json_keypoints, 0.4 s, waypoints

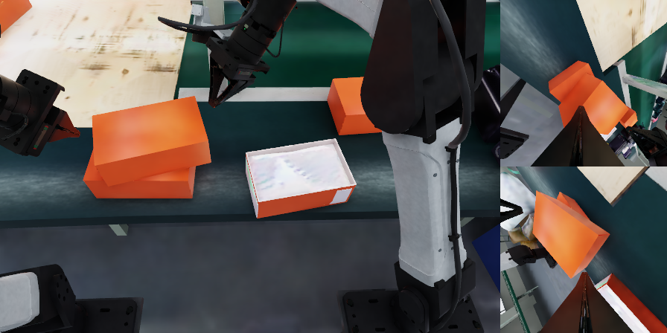R 320 37 159, -28 53 -80, 61 -55 -57, 0. L 252 258 160, 37 -22 -90, 79 -45 43, 0. Camera -90 0 552, 57 -4 -82, -4 -100 2
{"right": {"points": [353.7, -26.2, 255.6, 313.9, 42.4, 165.1, 326.0, 31.4, 153.6]}, "left": {"points": [207.5, 283.8, 268.0, 259.6, 253.5, 163.8, 243.9, 262.4, 155.2]}}

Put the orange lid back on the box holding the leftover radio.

{"right": {"points": [351.2, -23.2, 248.2, 313.4, 47.0, 158.0, 325.8, 36.2, 146.6]}, "left": {"points": [211.0, 281.8, 255.4, 265.0, 252.5, 151.8, 249.4, 261.5, 143.1]}}
